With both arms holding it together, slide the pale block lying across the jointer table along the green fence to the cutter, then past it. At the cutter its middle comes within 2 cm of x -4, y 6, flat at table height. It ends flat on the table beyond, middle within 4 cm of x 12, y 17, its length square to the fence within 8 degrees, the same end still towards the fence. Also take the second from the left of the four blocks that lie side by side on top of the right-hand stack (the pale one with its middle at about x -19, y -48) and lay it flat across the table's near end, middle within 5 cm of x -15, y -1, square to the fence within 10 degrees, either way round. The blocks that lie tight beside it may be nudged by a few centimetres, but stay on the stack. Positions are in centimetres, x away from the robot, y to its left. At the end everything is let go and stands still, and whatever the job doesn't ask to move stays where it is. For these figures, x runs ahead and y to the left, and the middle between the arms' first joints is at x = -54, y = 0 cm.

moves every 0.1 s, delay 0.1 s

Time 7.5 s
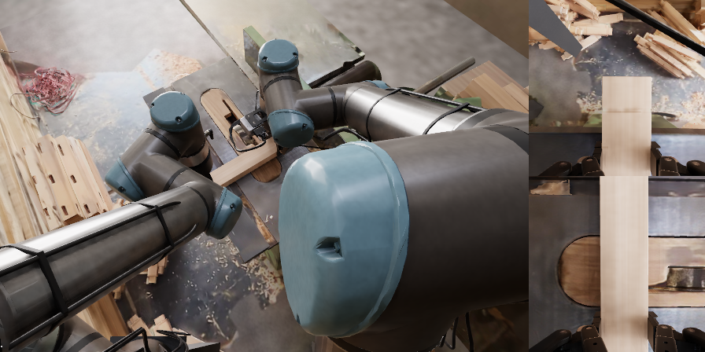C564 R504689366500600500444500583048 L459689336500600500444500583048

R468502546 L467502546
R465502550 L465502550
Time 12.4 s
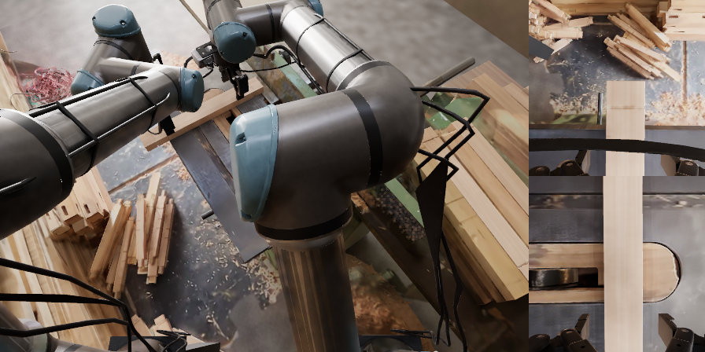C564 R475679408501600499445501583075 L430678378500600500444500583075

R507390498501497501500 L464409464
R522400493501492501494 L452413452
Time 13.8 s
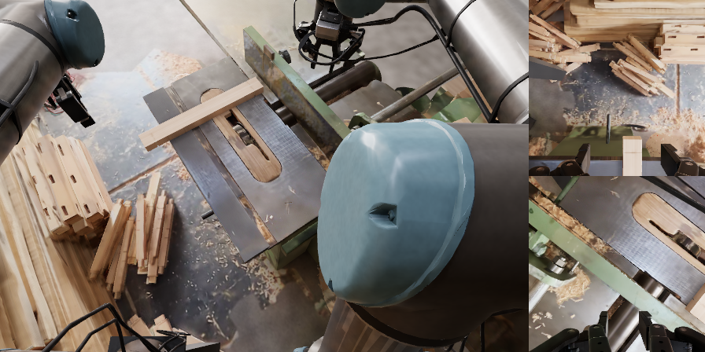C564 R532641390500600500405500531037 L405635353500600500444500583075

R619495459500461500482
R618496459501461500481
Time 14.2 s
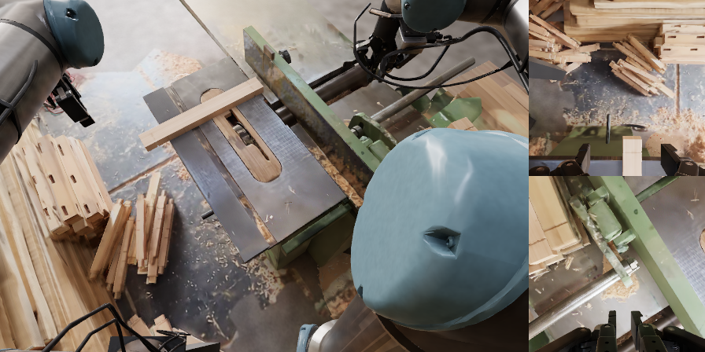C564 R564640380500600499400500494017 L405634353500600500444500583075

R597520466501468500486
R575537473500475500490
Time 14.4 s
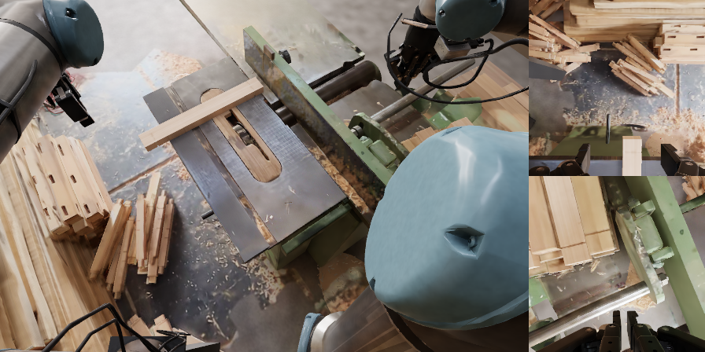C564 R577641375500600500402500479009 L405634353500600500444500583075

R556552480500482500493
R536551487500488500500
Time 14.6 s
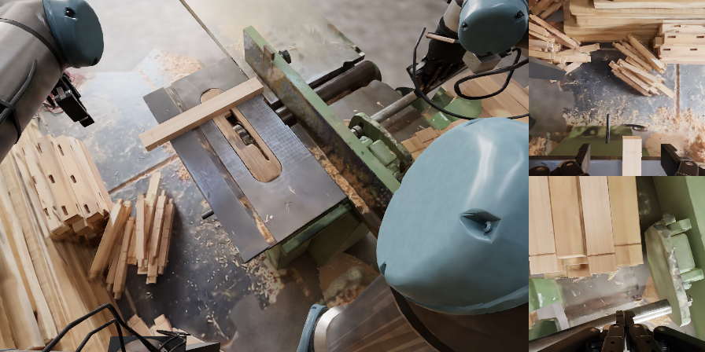C564 R587645372500600500405500468003 L405634353500600500444500583075

R522548492500493500500
R512534495500496500500
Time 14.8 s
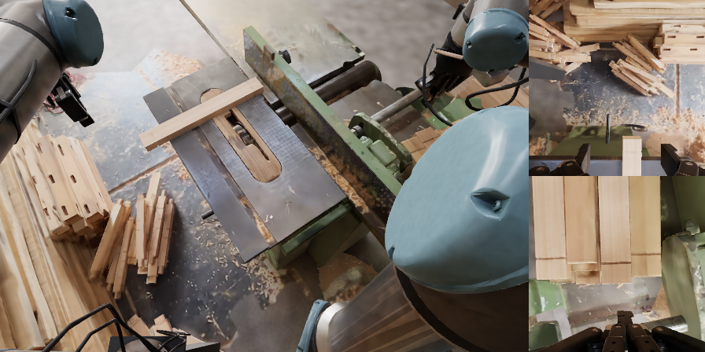C564 R592651370500600500407500462001 L405634353500600500444500583075

R507521497
R504511498
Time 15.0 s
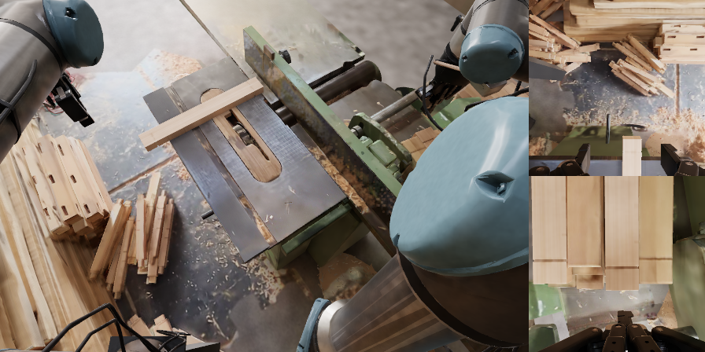C564 R594656369500600500408500460001 L405634353500600500444500583075

R502505499
R502502500
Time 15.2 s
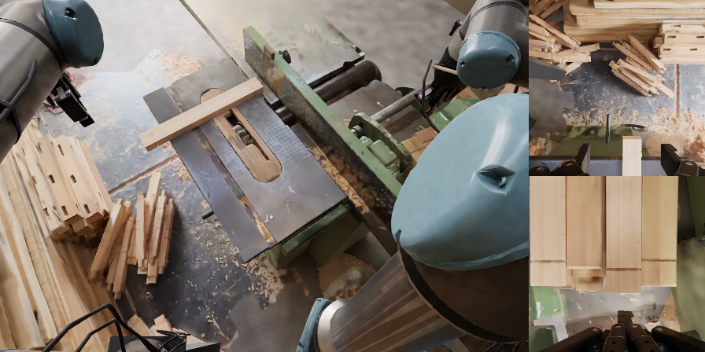C564 R594658369500600500408500460001 L405634353500600500444500583075

hold
hold
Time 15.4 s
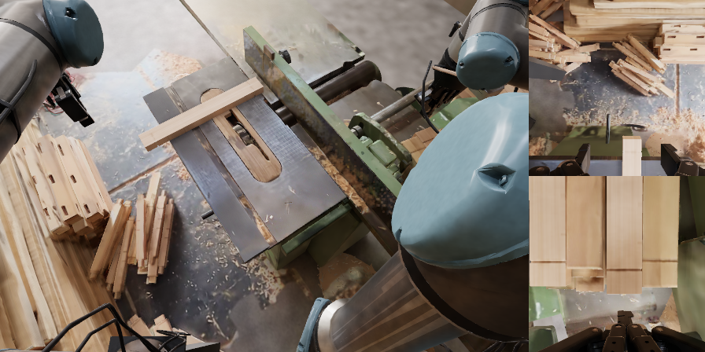C564 R594658369500600500409500460001 L405634353500600500444500583075

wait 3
R500506500
R500513500
R500525501
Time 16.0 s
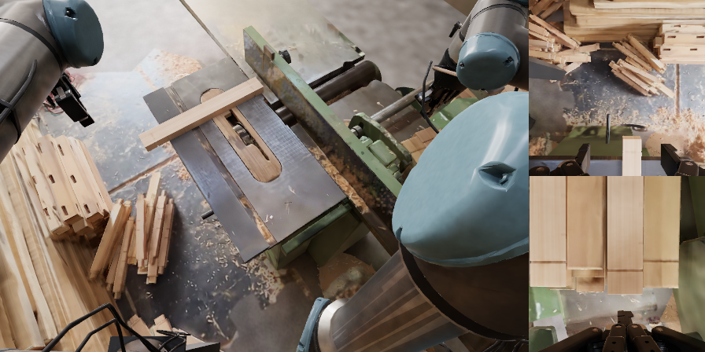C564 R595659369500600500408500460001 L405634353500600500444500583075

R499537501
R501534495
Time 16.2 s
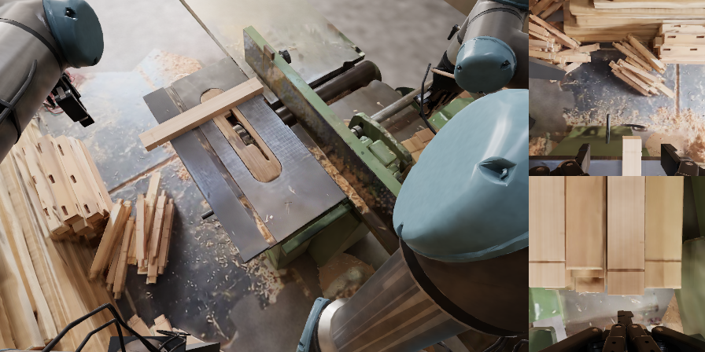C564 R595661369500600500408500460001 L405634353500600500444500583075

R504528488
R507518481
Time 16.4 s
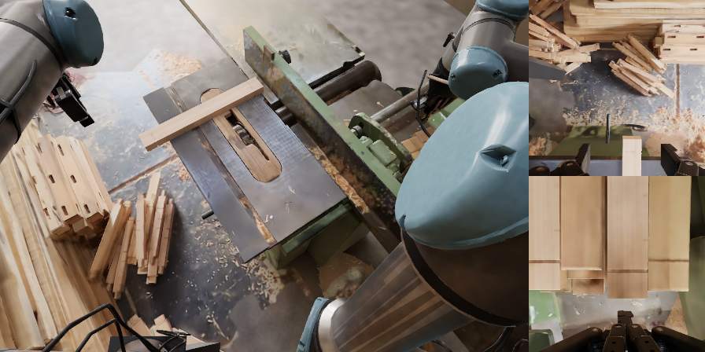C564 R595666369500600500408500460001 L405634353500600500444500583075

R510511475
R514505466
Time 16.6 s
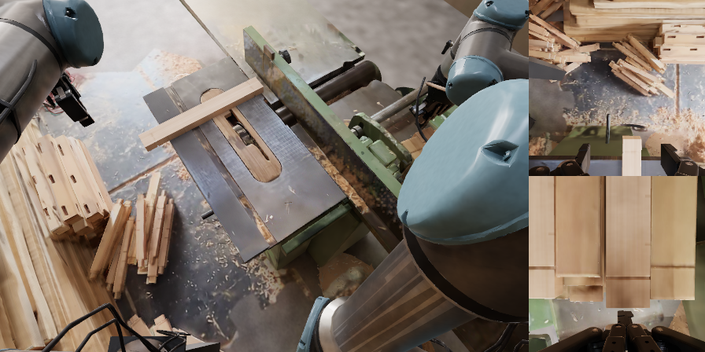C564 R595669367500600500408499460001 L405634353500600500444500583075

R518501458
R521500451
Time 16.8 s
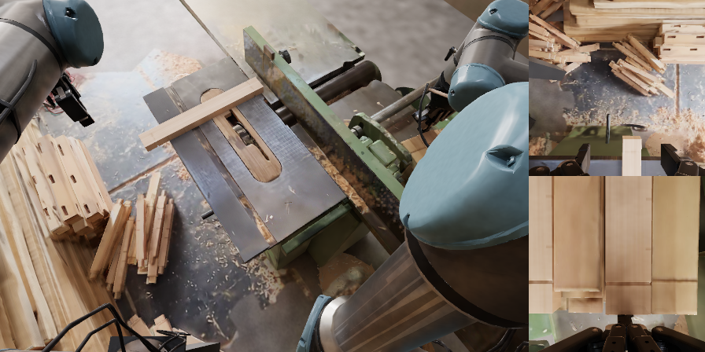C564 R597669364500600499408499460001 L405634353500600500444500583075

R522499446
R523499444
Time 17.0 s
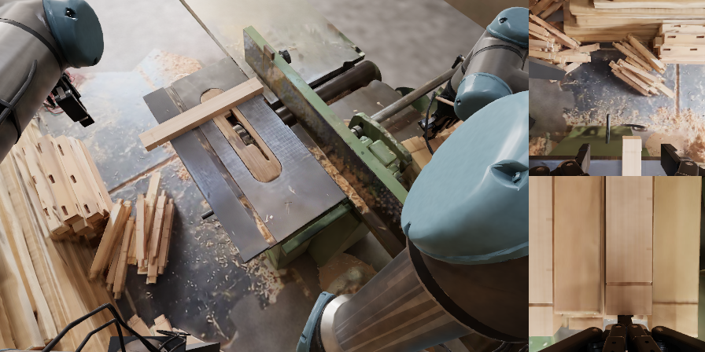C564 R600670358500600500408499460001 L405634353500600500444500583075

R524499442
R524499442
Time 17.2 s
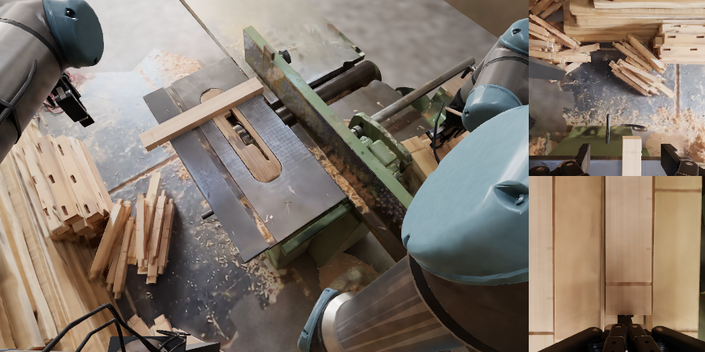C564 R603670351500600500408499460001 L405634353500600500444500583075

R524499442
R521499450
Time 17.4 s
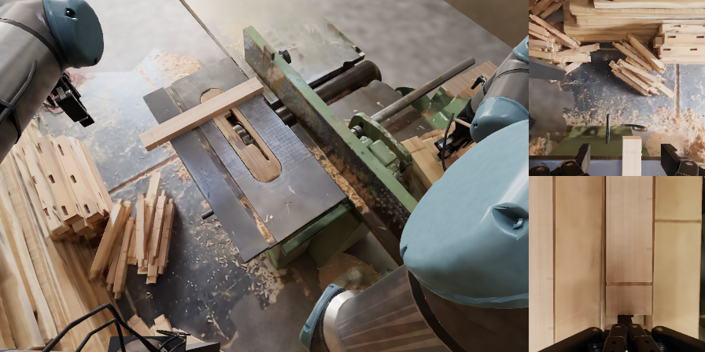C564 R606669344500600500408499460001 L405634353500600500444500583075

R517499457
R511491471
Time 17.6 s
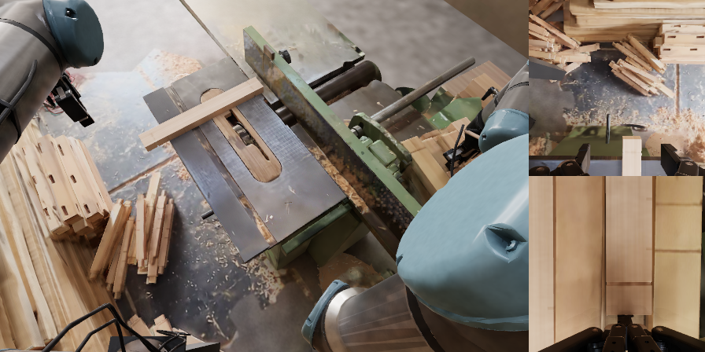C564 R608669338500600500408499460001 L405634353500600500444500583075

R507483483
R504470488
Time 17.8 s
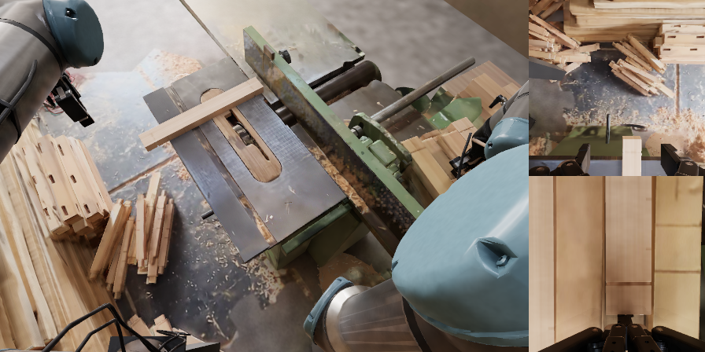C564 R610669334500600500408500460001 L405634353500600500444500583075

R503460490
R511463476501500499514
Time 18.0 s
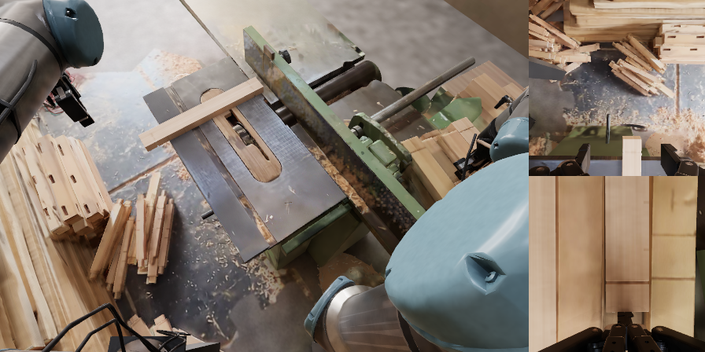C564 R611666332499600500408499460001 L405634353500600500444500583075

R517471460501500499512
R527481436500500500527
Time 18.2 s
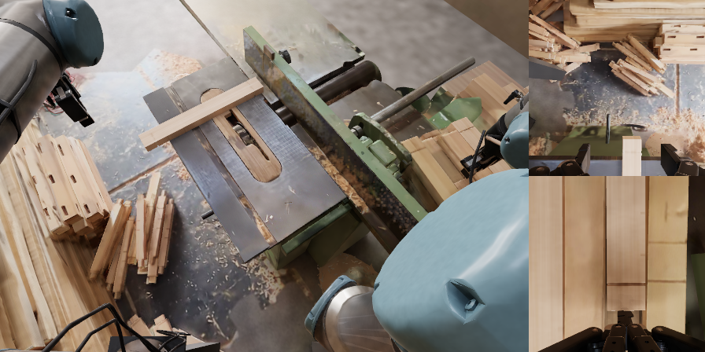C564 R612661330500600500408500460001 L405634353500600500444500583075

R535490416500500500527
R541495400500500500532
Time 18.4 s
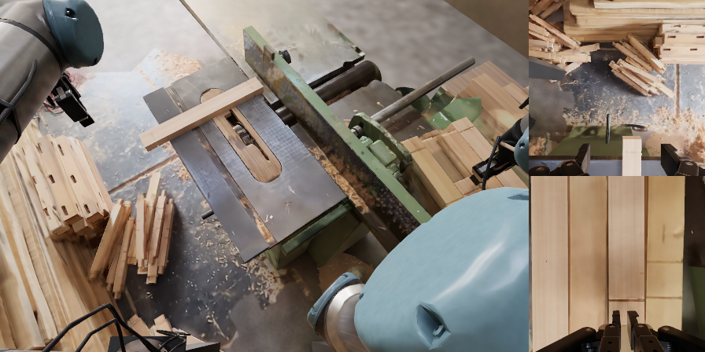C564 R615659324500600500408500460012 L405634353500600500444500583075

R545498390500500500531
R547499385500500500536
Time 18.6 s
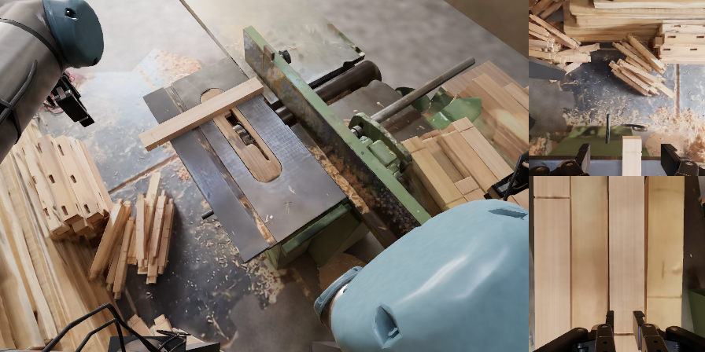C564 R620658312500600500408500460025 L405634353500600500444500583075

R547500383500500500532
R543500391500500500532
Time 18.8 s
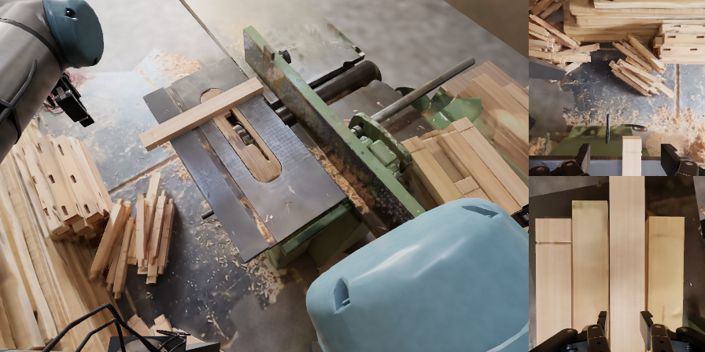C564 R625658302500600500408500460038 L405634353500600500444500583075

R540500399500500500527
R531500419500500500520
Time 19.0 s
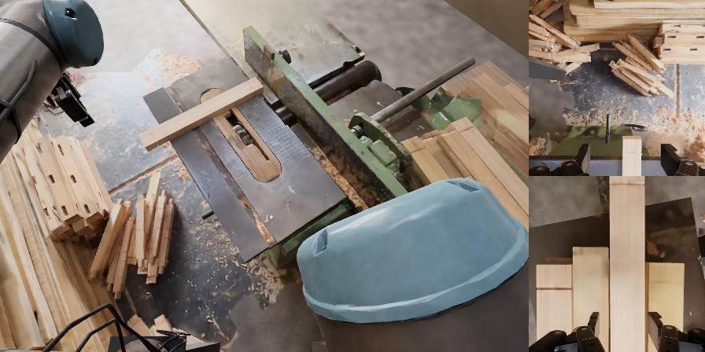C564 R632658285500600500408500460057 L405634353500600500444500583075

R524500437500500500516
R515500459500500500507
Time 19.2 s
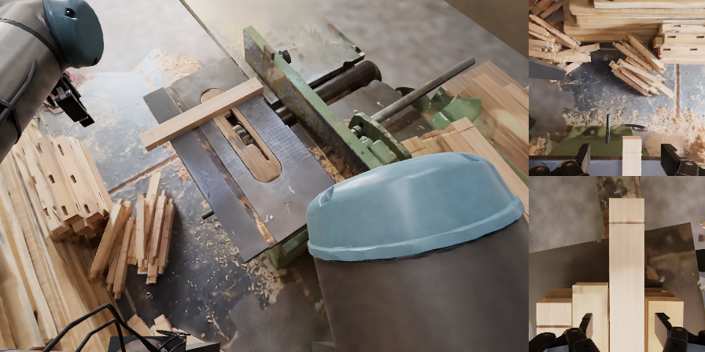C564 R637658274500600500408500460069 L405634353500600500444500583075

R508500476
R504500487
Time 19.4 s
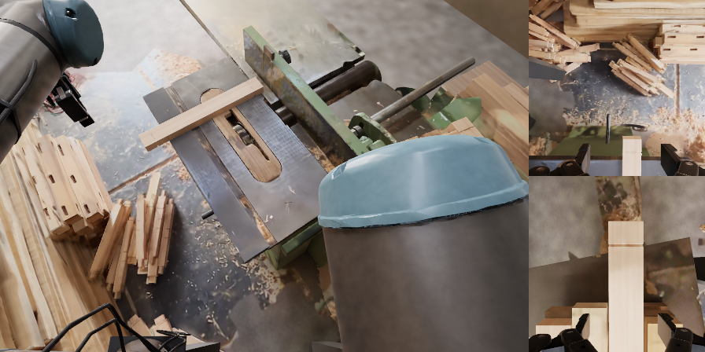C564 R639658268500600500408500460074 L405634353500600500444500583075

R501500494
R500500497
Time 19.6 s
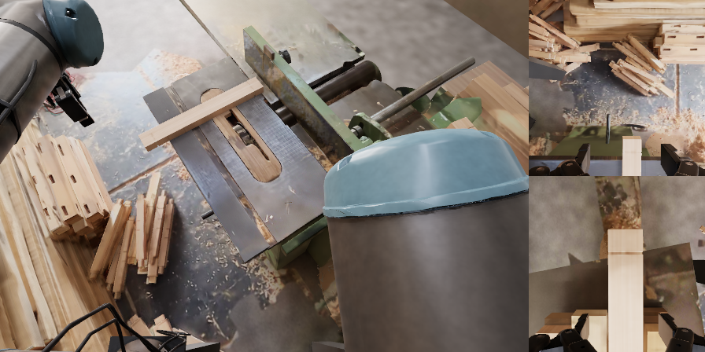C564 R640658267500600500408500460075 L405634353500600500444500583075

hold
hold
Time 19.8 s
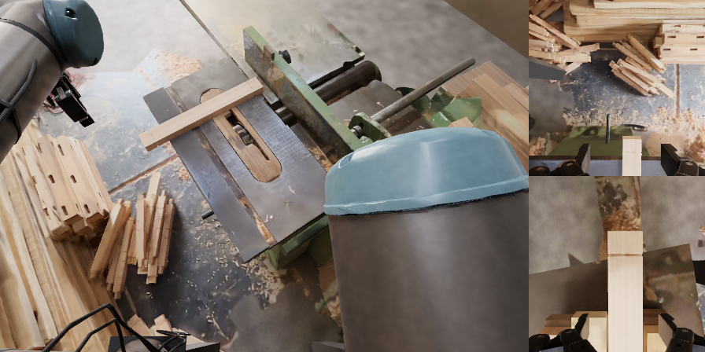C564 R640658266500600500408500460075 L405634353500600500444500583075

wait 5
R502506496
R503512491
R504524490
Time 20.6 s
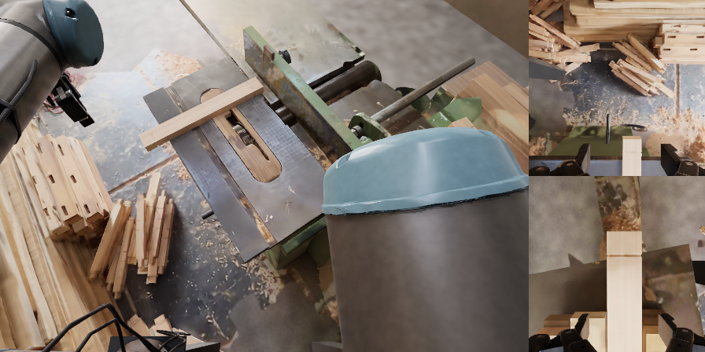C564 R640658266500600500408500460075 L405634353500600500444500583075

R503535491
R502538494
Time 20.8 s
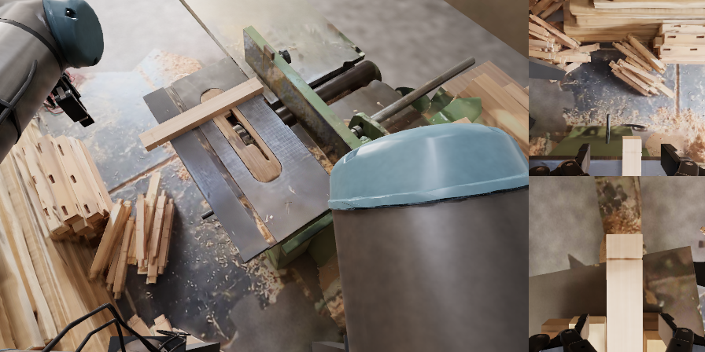C564 R640660265500600500408500460075 L405634353500600500444500583075

R501538496
R501529498
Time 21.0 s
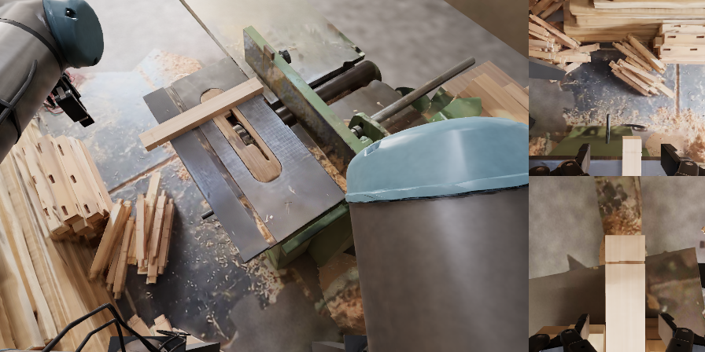C564 R640665264500600500408500460075 L405634353500600500444500583075

R501520499
R501512500500499500460
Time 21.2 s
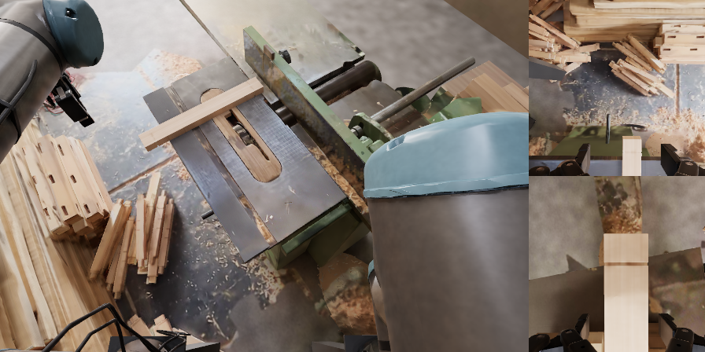C564 R640669263500600500408500460075 L405634353500600500444500583075

R500506500500499500460
R500503500500499500460
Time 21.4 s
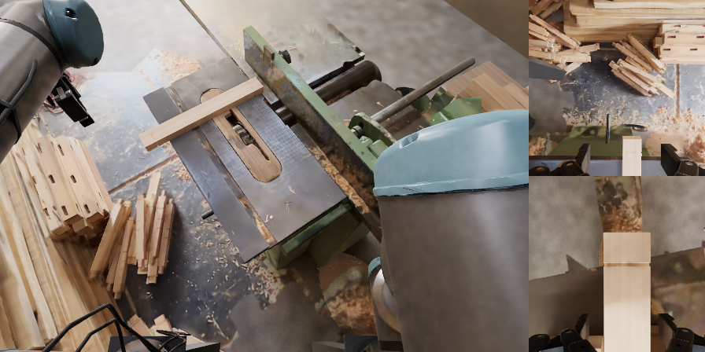C564 R640670263500600500408500460075 L405634353500600500444500583075

hold
R500501500500500500460
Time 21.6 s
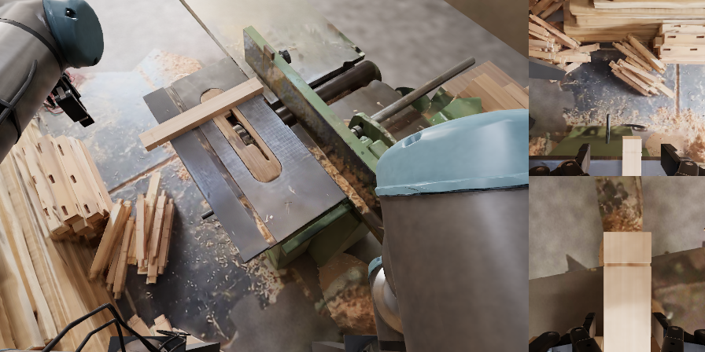C564 R640671263500600500409500459056 L405634353500600500444500583075

R501501500500500500460
R501501500500500500460
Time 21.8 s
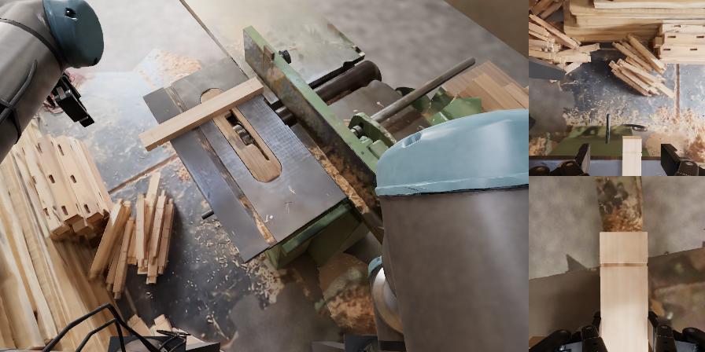C564 R640671263500600500409500459047 L405634353500600500444500583075

R501501500500500500460
R500501500500500500460
